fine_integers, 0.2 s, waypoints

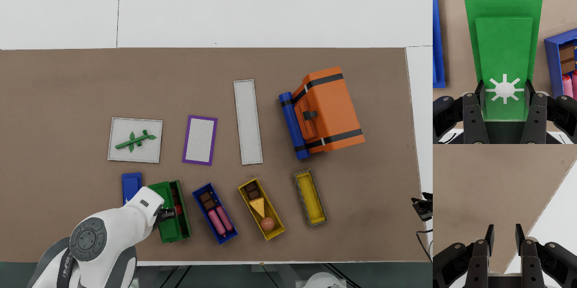R 371 -602 163, 7 -12 -99, 46 -88 14, 32. L 326 164 106, -4 -16 -99, 19 -97 15, 50. Camera 450 -11 870, 12 1 -99, -1 -100 -1
37082,-60187,16276,29142,7231,644,3156,32566,16380,10564,29731,2880,-782,5034

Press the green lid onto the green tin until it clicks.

37075,-60209,16280,29145,7235,651,3197,33321,14662,10328,29231,3185,-1078,1017
